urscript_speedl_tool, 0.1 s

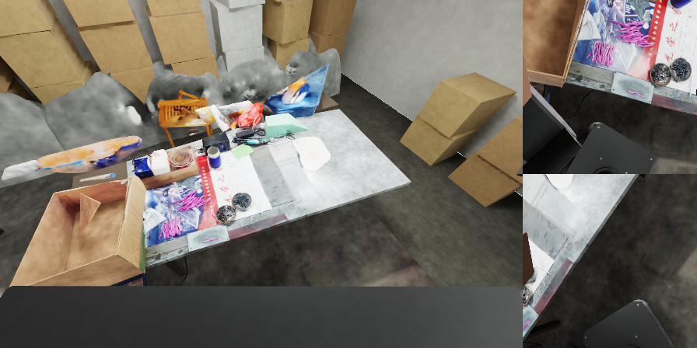R 509 310 226, 1 82 57, 78 34 -52, 75. L -532 316 217, -2 85 53, 81 -30 51, 75. Base. Camera 1049, 0 78 63, 100 0 0

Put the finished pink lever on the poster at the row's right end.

speedl(in_tool([0.000, 0.000, 0.000, 0.00, 0.00, 0.00]), a=5) # right
rq_move(1) # right
speedl(in_tool([0.000, 0.000, 0.000, 0.00, 0.00, 0.00]), a=5) # left
rq_move(0) # left
set_base([0.051, 0.004, -0.07])
